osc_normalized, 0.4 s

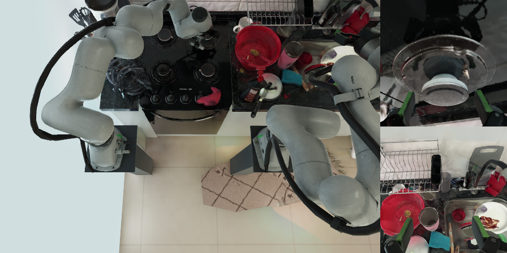R 352 -612 439, 84 0 -55, 0 -100 -1, 90. L 645 -102 29, 38 -18 -90, 42 91 0, 91. Camera -249 9 1227, 27 -1 -96, 0 -100 1

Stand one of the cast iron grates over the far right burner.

[0.000, 0.000, 0.000, 0.000, 0.000, 0.000, -0.99, -0.235, 0.261, 0.260, -0.005, 0.015, 0.302, -1.00]
